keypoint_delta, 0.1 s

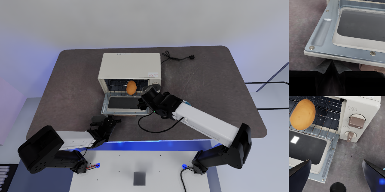R 33 673 409, -12 72 68, 97 -5 23, 77. L -235 830 389, -12 50 86, 99 0 14, 0. Camera 865, -1 84 54, 100 2 0

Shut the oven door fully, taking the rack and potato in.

R496499501523504508509478512 L500467504498502499498501499
